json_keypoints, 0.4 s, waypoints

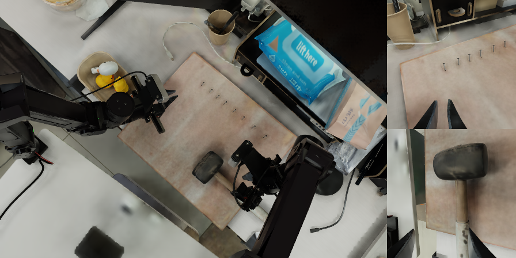R 275 -197 118, -43 36 -82, 88 -2 -47, 51. L 351 90 63, 84 -36 -40, -39 -92 -1, 12. Camera 180 -122 1022, 14 11 -98, 64 -77 0
{"right": {"points": [326.7, -241.1, 216.6, 243.0, -196.8, 134.6, 306.0, -198.2, 100.8]}, "left": {"points": [250.3, 132.9, 111.1, 345.2, 75.1, 63.1, 357.8, 104.4, 63.2]}}

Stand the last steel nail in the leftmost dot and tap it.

{"done": true}
